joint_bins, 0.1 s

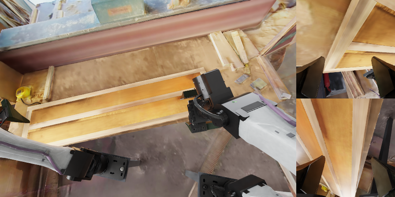R joints 31 76 41 -33 5 100, 241 -63 63, 37 12 -92, -87 -31 -39, 87. L joints 83 135 116 -82 14 35, 70 605 51, 20 -22 -95, 72 -63 30, 87. Camera 49 4 560, 40 16 -90, 18 -98 -9

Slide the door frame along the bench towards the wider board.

128 128 128 128 128 128 255 128 129 127 129 128 128 255
